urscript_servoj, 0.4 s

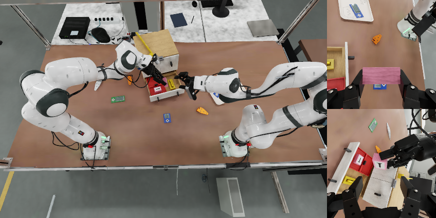R joints 92 -44 -40 -154 -83 162 -23, 271 -87 387, 46 69 -57, 37 43 82, 71. L joints -30 -3 -18 -125 -60 130 65, 317 -3 328, -24 -69 -68, -91 -9 41, 57. Camera -274 -8 1192, 41 1 -91, -1 -100 -2
servoj([1.6142, -0.7614, -0.6943, -2.6884, -1.4559, 2.8194, -0.3927]) # right
rq_move(48) # right
servoj([-0.5188, -0.0535, -0.3118, -2.1855, -1.0423, 2.2776, 1.1359]) # left
rq_move(91) # left

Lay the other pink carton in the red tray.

servoj([1.6306, -0.7176, -0.7146, -2.6464, -1.5195, 2.8422, -0.3141]) # right
rq_move(47) # right
servoj([-0.5416, -0.0924, -0.3149, -2.2115, -1.2399, 2.3173, 1.2426]) # left
rq_move(208) # left
